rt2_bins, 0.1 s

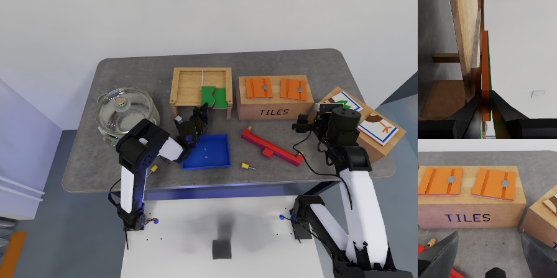R 277 -316 260, 85 -4 -53, -5 -100 0, 61. L 430 29 135, 92 -40 0, 1 1 100, 8. Camera -117 22 862, 47 0 -88, -3 -100 -2

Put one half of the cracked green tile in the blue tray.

0 128 128 128 128 128 128 76 124 128 130 128 128 128 255
